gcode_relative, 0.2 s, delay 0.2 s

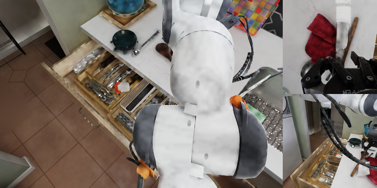R 546 -473 341, -1 1 -100, -19 98 1, 52. Camera 167 -13 952, 43 -24 -87, -51 -86 -2

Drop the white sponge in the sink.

G91 G1 X0.0 Y0.0 Z0.0 A0.0 B0.0 C0.0 S52.2
